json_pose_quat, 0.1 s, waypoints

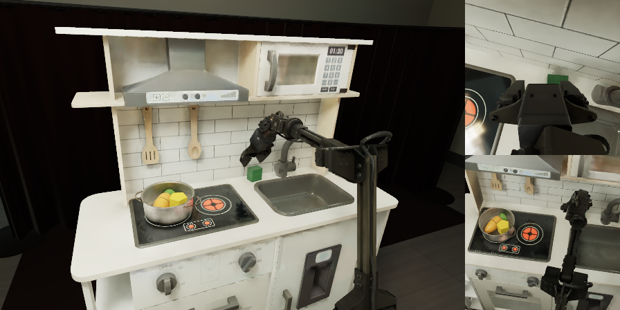R 450 -21 79, 53 11 -84, 23 -97 1, 50. Camera -206 335 403, 84 -38 -39, -39 -92 4
{"arm": {"position": [0.450, -0.021, 0.079], "rotation": [0.025, -0.954, -0.111, -0.279], "gripper": 0.050}}

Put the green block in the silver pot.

{"arm": {"position": [0.457, -0.035, 0.072], "rotation": [0.023, -0.955, -0.089, -0.282], "gripper": 0.051}}
